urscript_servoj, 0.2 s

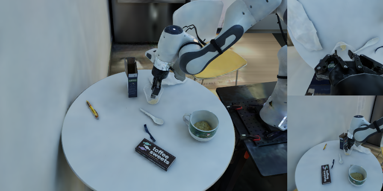R joints -2 13 -8 -118 2 144 3, 624 -107 56, 18 -6 -98, 25 97 -1, 51. Camera 847 787 922, -14 -71 -69, -98 18 1
servoj([-0.0364, 0.2304, -0.1320, -2.0679, 0.0302, 2.5065, 0.0445])
rq_move(107)

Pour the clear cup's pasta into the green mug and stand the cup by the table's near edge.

servoj([-0.0424, 0.2642, -0.1281, -2.0549, 0.0493, 2.5440, 0.0385])
